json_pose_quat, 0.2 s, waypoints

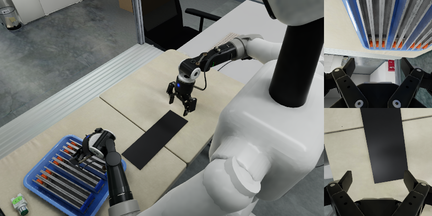R 352 -115 131, 4 20 -98, 98 -18 1, 89. L 513 277 139, 70 12 -70, -20 98 -3, 89. Camera -22 428 881, 43 -50 -75, -76 -65 0
{"right": {"position": [0.352, -0.115, 0.131], "rotation": [0.065, -0.763, -0.638, -0.082], "gripper": 0.089}, "left": {"position": [0.513, 0.277, 0.139], "rotation": [0.384, -0.101, 0.917, 0.023], "gripper": 0.089}}

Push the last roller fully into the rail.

{"left": {"position": [0.511, 0.265, 0.135], "rotation": [0.388, -0.104, 0.916, 0.016]}}
